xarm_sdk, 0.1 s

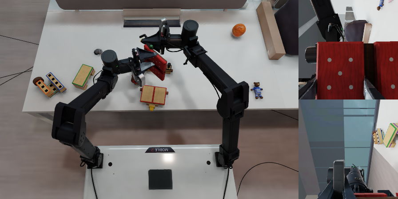R 458 63 295, 3 100 -1, 0 -1 -100, 12. L 389 29 265, 24 -97 1, 0 -1 -100, 67. Camera -42 57 907, 36 -1 -93, -1 -100 1
right.set_servo_cartesian([458.5, 62.8, 295.2, -90.5, 0.1, -1.5])
right.set_gripper_position(112)
left.set_servo_cartesian([388.8, 29.3, 265.3, -89.7, -0.4, -166.4])
left.set_gripper_position(643)

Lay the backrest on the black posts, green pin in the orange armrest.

right.set_servo_cartesian([457.6, 64.1, 293.7, -90.7, 0.2, -1.3])
right.set_gripper_position(0)
left.set_servo_cartesian([388.8, 29.2, 265.3, -89.7, -0.2, -166.4])
left.set_gripper_position(254)
